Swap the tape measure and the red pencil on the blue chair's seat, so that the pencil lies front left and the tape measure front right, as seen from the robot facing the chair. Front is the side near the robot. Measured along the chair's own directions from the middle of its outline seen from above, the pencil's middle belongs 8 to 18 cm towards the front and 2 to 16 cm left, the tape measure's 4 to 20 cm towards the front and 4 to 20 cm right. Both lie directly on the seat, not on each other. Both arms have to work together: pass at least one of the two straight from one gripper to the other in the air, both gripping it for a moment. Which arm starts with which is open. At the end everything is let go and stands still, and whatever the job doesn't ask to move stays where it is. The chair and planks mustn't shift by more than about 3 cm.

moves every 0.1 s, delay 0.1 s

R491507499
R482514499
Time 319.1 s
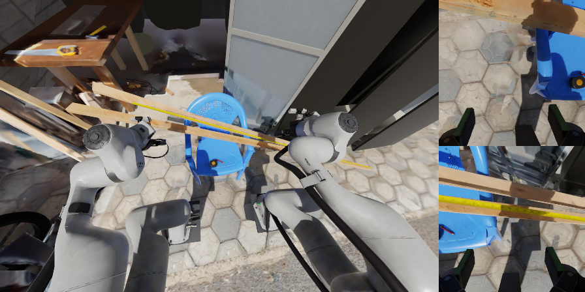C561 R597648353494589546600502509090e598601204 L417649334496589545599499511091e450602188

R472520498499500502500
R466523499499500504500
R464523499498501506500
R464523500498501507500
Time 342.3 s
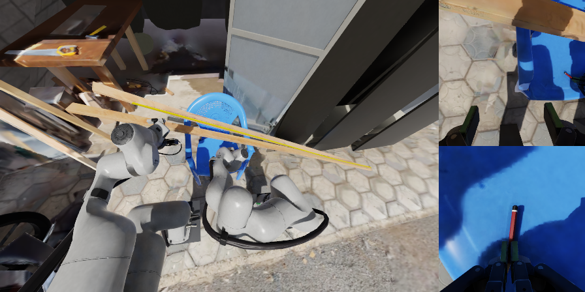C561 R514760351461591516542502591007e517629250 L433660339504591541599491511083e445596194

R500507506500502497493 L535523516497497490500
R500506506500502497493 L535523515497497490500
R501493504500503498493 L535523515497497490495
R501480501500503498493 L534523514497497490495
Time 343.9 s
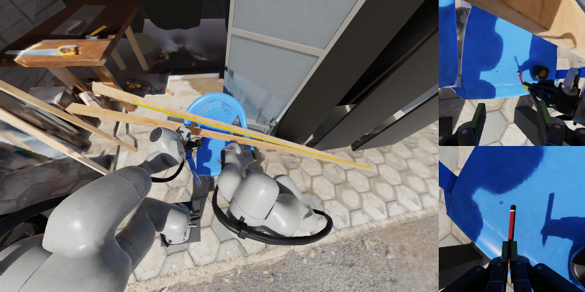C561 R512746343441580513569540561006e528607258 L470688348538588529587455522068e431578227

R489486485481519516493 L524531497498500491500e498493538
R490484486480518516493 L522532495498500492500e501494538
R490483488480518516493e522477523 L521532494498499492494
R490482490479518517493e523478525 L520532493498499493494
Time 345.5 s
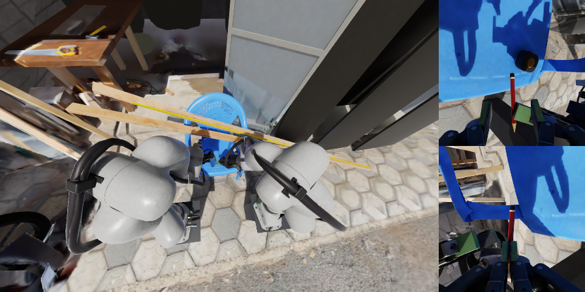C561 R503725338415549518545587480006e554585276 L496722343560577523571436530053e449577267

R501504497495502500493 L515515508
R501505497495501499493 L513513507
R501505497495501499493 L512511506
R501505497495501499493 L512510506
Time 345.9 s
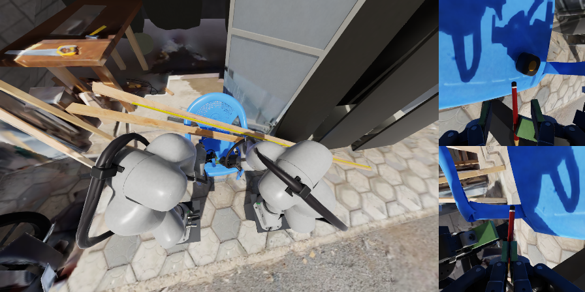C561 R503724338414548519544587479006e555585276 L499726345559577522571437530053e454579272

R501505497495501499493 L512509505
R501505497495501499493 L512509505
R501505497496501499493 L511509504
R501504497497500499493 L510508504
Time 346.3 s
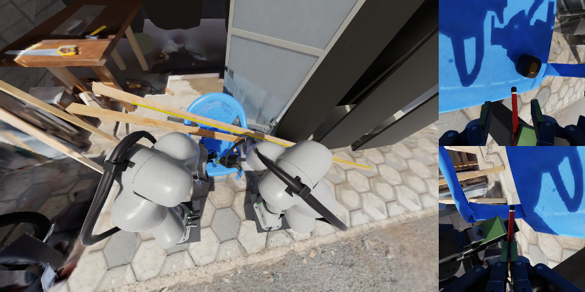C561 R503725338415549519544587476006e555585276 L501729345559577523571437530053e457581274

R500504498 L509506503
R500503498 L507503503
R500503499 L506501502
R500503499 L506500502
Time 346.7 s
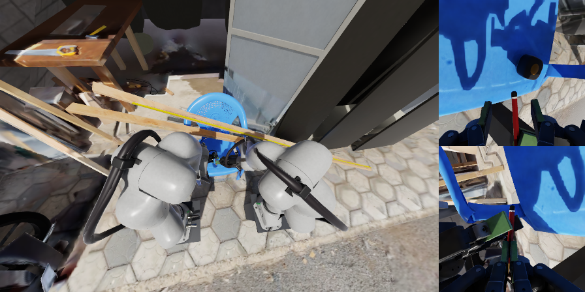C561 R503725338415549519544586475006e555585276 L502731346559578522571437530053e459582276

R500503499 L506499501
R500503499 L506500501
R500503499 L506500501
R500503499 L506500501
R500503499 L506500501
R500503499 L505500501
R499502499 L504500501
L503500501
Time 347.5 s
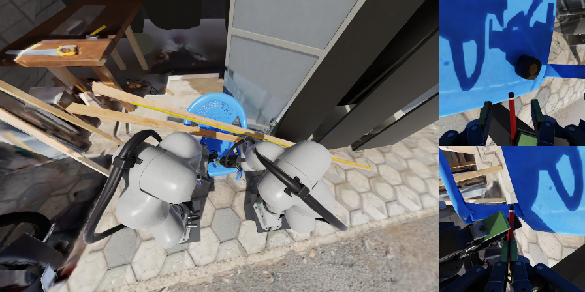C561 R503726337415550518545586474006e555585276 L503730346560577523571436529053e460582276

L502500501
R498499500
R498499501
R498499501
R498499501
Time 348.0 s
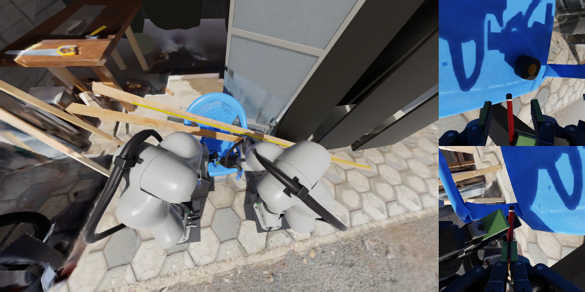C561 R503726337415550518545586474006e555585276 L503731346560577523571436529053e460582276

R498499501
R498499501
R499499501 L500500500500500500460
L500500500500500500460
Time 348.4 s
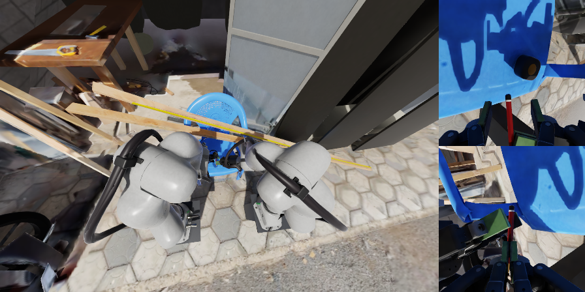C561 R503726337415550518545586474006e554585276 L503731346560577523571436529052e460582276

L500500500500500500460
L500500500500500500461
L500500500500500500472
L500500500500500500482
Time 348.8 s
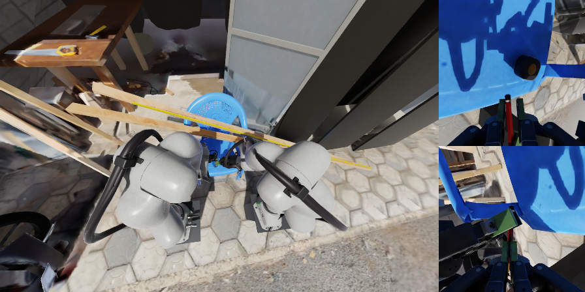C561 R503726337415550517545586474006e554585276 L503731346560577523571436529013e460582276

L501498500500500500493
L501498500500500500494
L501498500500500500494
L501498500
L501498500
L501498500
L501498500
L501498500
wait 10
L500499498
L500499498
L501499498
R499500500500500500528 L501499498
R499500500500500500528 L501499498
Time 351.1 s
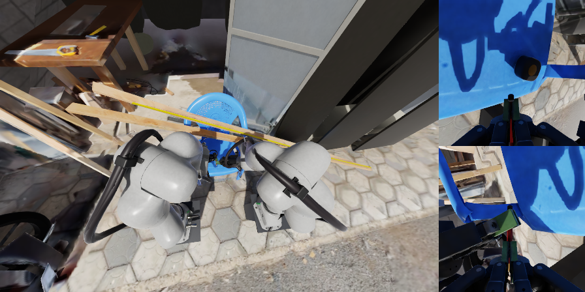C561 R503726337415550518545586474006e554585276 L503731347560577523571436529006e460582276

R499500500500500500527 L501499498
R502501500500501500517 L497501499
R505503500499501500508 L494503500
R505502501 L493504499
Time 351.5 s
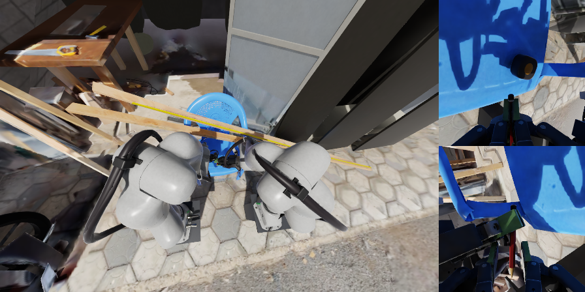C561 R501725337415549517545586475034e554585275 L505729347561576523571435528006e460582276

R506503501 L493504499
R506503501 L493504499
R506503501 L493504499
R506503501 L493504499
R506503501 L493504499
R506503501 L494504499
R516498499 L496503499
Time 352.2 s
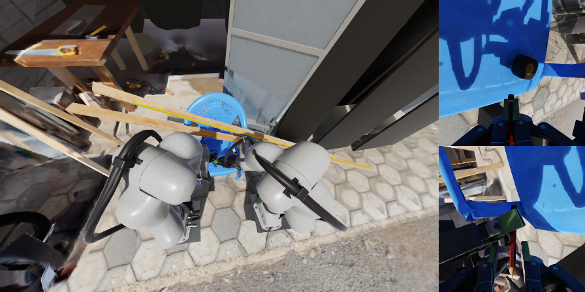C561 R501725337414549517544586475034e554585275 L504730346560576523571435529006e460582276

R525492497 L498502500
R533486495 L499502501
R535480492 L499501501
R536478490502499497510 L494511504501501502494
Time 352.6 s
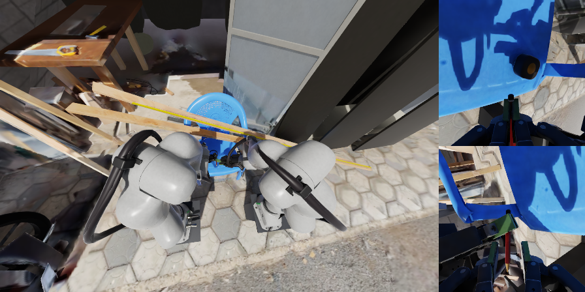C561 R508724338415551517546585474034e559583277 L503730346560576523571436529006e460582276

R535478489504498494510e641478527 L488520507501502504494
R532478488505497493519 L485526510504505511494
R530476489505496493511 L484529513506508517494
R532476494506495493521 L486528516508510521494
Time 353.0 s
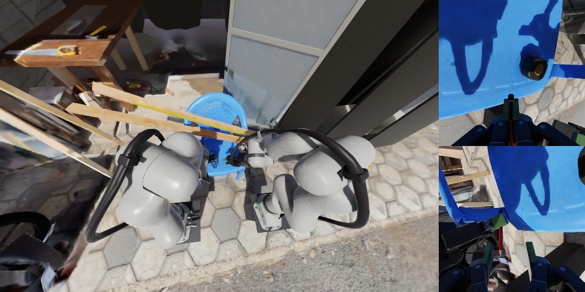C561 R520722339422560518555580475050e585578282 L500734346557579522574439528006e461583277

R533477497507494492512 L490527516509511523494
R533480500507494490523 L493526516509511524494
R534483501508494489514 L493526517509511525494
R533485501506495490523 L493526519509511525494
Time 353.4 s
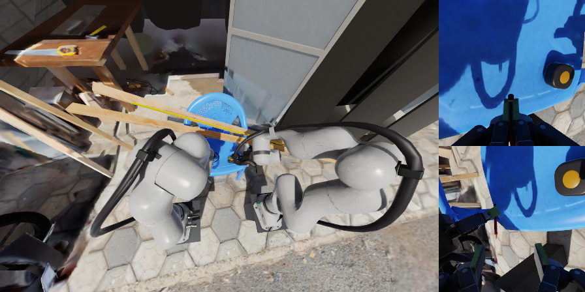C561 R531718340428567517564574481071e612579282 L495739349540588524588455517006e468586280

R534486502505497491515 L493526520509511525494
R524489500504498494508 L493524522509511525494
R514491498503499497500 L494523524509510525494
R506494497 L494523525509510526494
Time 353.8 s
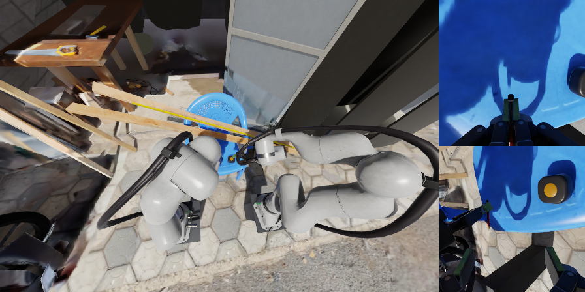C561 R539715341433572517571569486090e624582277 L492744353521593529597477505006e478592281

R504496497 L494523526509511526494
R504497498502500498500 L495526524508509522494
R504498499502500498500 L495528522506507518494
R505498499502500498500 L495527519505506515494
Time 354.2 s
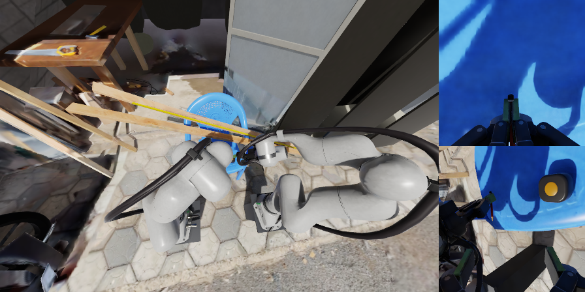C561 R539714340432572517570570486090e627583276 L491748359503594535600498496006e489600282

R505498499502500498500 L495522516504505511494
R505498499502500498500 L496519514503504508494
R504498499502500498500e503500493 L498516511502503505494e515521505
R504498500502500498500e502500493 L499514510501502503494
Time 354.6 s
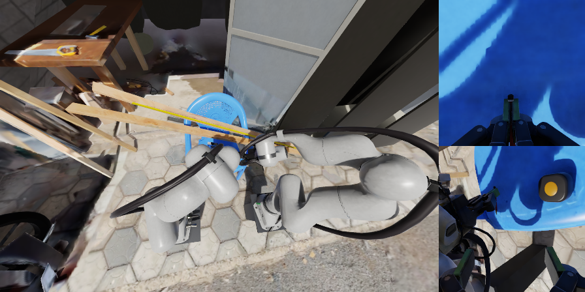C561 R539714340432572517570570486090e627583276 L490753362495593537599508493006e496607283

R504498500 L500512509501502503494
R503498500 L499513508
R503499499 L499514507
R503499499 L499513506
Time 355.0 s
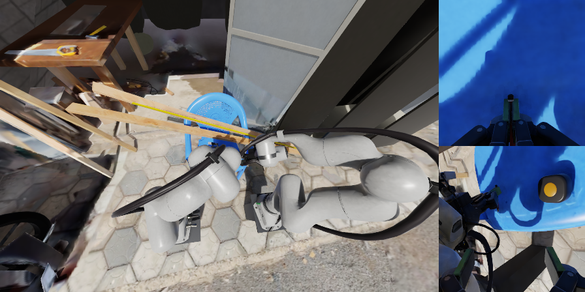C561 R540714340433572518571569486090e627583275 L490755363494592538599509493006e498610283

R503499499 L499511505
R503499499 L500508505
R502499500 L500507504
R502499500 L500506504
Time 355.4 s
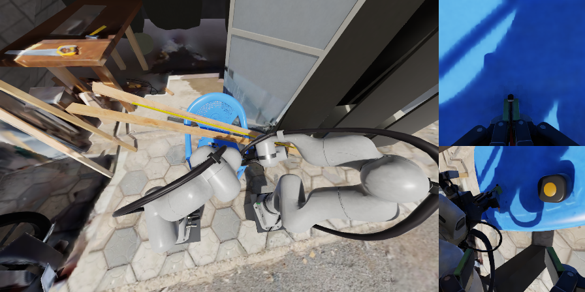C561 R540714340433572518571569486090e626583275 L490757364493592538599510493006e499611284

R502499500 L500506504
R502499500 L500506504
R502499500 L501506503
R502499500 L500506503
R502499499 L500506503
L500506503
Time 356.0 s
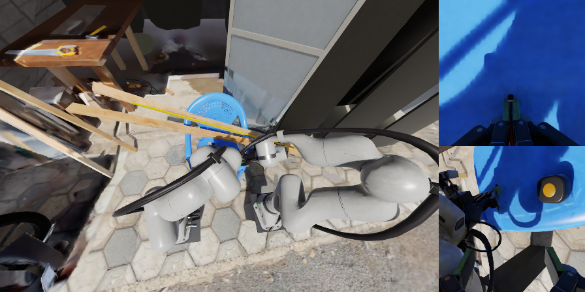C561 R540714340434573518571569487090e627583275 L490757364493592538599510493006e499612284

L500506503
L500506503
L500506503
L500505503
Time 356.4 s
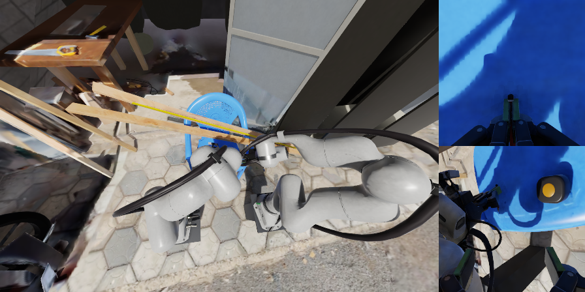C561 R540714340434573518572569487090e627583274 L490757364493592538599510492006e499612284

L500503502
L500502502
hold
hold
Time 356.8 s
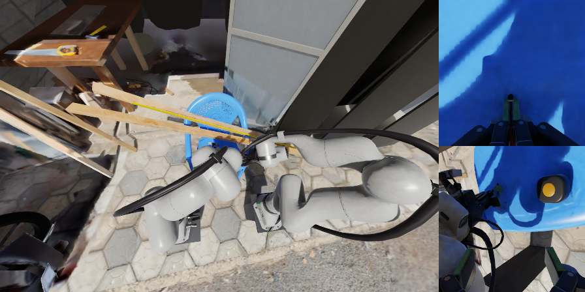C561 R540714340434572518571569487090e627583274 L490758364493592538599511492006e500613284

L500499501500500499520
L500499500500500499520
L501496500500500499519
L502493500500501499508
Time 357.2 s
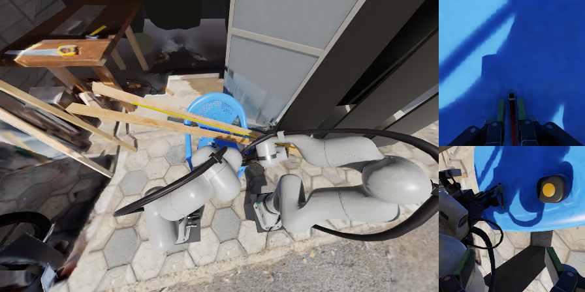C561 R540714340434572518571569487090e627583274 L489758365493592539599511492022e500613284

L503484495
L503474491
L504460482499500499529
L505449473499501499530
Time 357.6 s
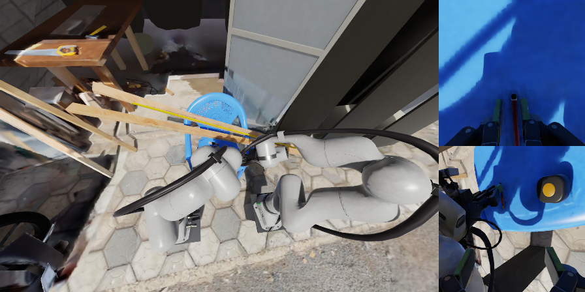C561 R540714340434572518571569487090e627583274 L489756365492592539599512492027e498611284

L506443466498501498540
L505439463499502497540
L504445465499503497540
L502453469499503497532e454457483
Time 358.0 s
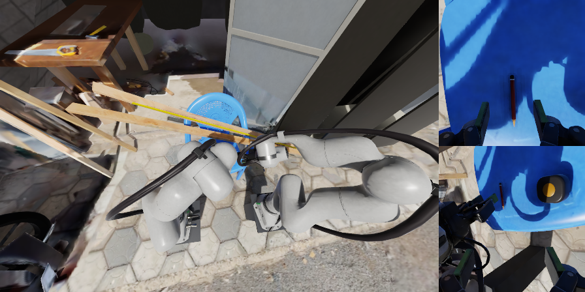C561 R540714340434572518571569487090e627583274 L491743358491592539599513494065e489601283

L500468476499503498522
L498480484499502498511
L497489490
L497493493
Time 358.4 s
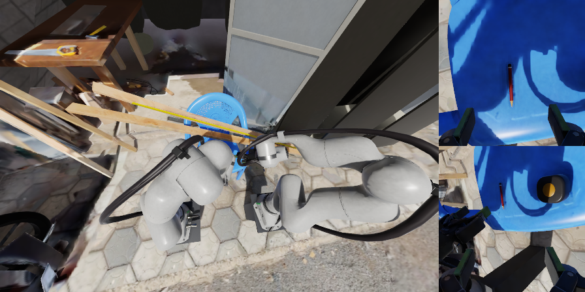C561 R540714340434572518571569487090e627583274 L492735353493592539599510493091e481593280

L498495494
L499495494
L500494495
L500494495
L500494495
L500494495
L500494496
L500494496
L500494496
L499494496
L499494496
L499494496
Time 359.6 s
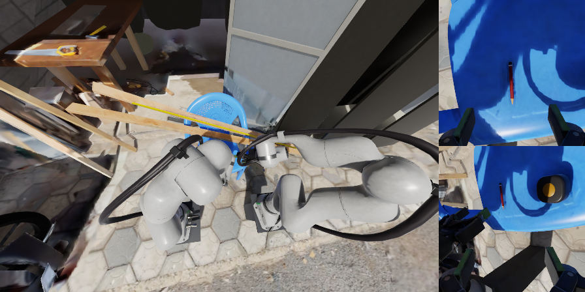C561 R540714340434572518571569487090e627583274 L492735352493592538599510493091e480592280

L499494497
L500495497
L500495497
L500495497
L499495497
L499495497
L499495498
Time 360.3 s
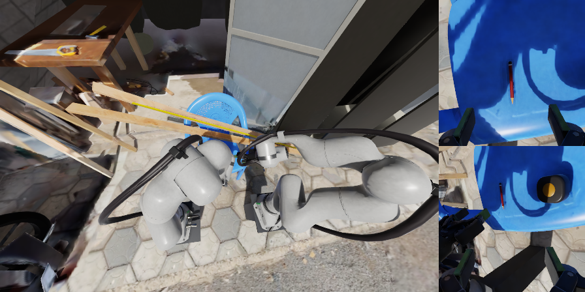C561 R540714340434572518571569487090e627583274 L491734352493592538599510492091e480592280

L500496498
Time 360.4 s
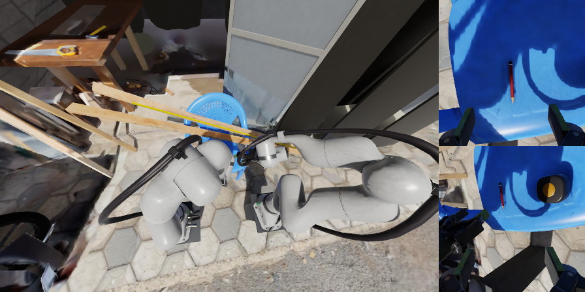C561 R540714340434572518571569487090e627583274 L491734351493592538599510492091e480592280

done
